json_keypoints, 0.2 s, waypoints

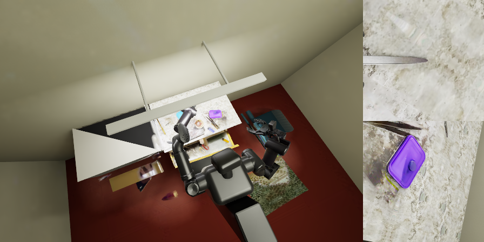R 264 -441 216, 74 31 -60, 40 -92 1, 103. L 585 -35 37, 21 -26 -94, -80 -60 -1, 46. Camera 180 234 1223, 28 -10 -95, -32 -95 0
{"right": {"points": [174.8, -478.3, 287.7, 239.1, -384.5, 215.4, 288.1, -497.3, 217.0]}, "left": {"points": [559.3, -3.1, 150.2, 558.5, -54.5, 37.0, 610.8, -15.0, 37.6]}}

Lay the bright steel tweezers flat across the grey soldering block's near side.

{"left": {"points": [560.0, -4.3, 148.0, 564.1, -52.9, 35.3, 605.1, -21.3, 35.1]}}
